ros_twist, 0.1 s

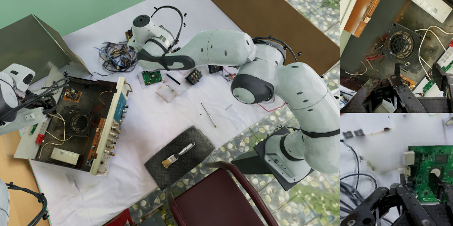R 699 -71 22, -4 1 -100, -96 26 4, 39. L 594 392 291, -1 0 -100, 18 98 0, 49. Camera 177 127 972, 26 -16 -95, -53 -85 0

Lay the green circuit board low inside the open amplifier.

right_twist: {linear: {x: 0.000, y: 0.001, z: -0.006}, angular: {x: 0.00, y: 0.00, z: 0.00}}
right_gripper: {position: 0.040}
left_twist: {linear: {x: 0.000, y: 0.000, z: 0.000}, angular: {x: 0.00, y: 0.00, z: 0.00}}
left_gripper: {position: 0.050}
